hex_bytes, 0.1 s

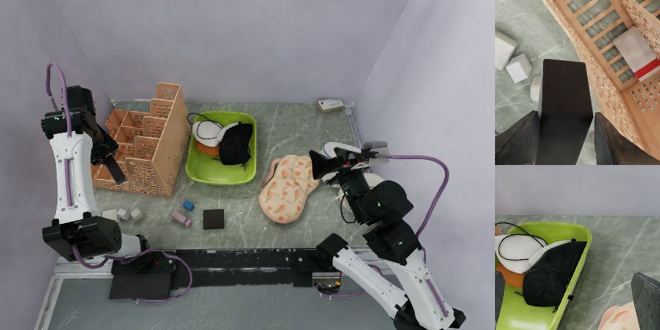R 223 558 383, -29 -10 95, 93 22 31, 75. L -397 683 434, -32 89 34, 67 -4 74, 33. Camera 957, 3 85 52, 100 -4 0

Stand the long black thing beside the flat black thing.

7A07D481980B7B57F42DC7998167DA7EB7EA83AFFF
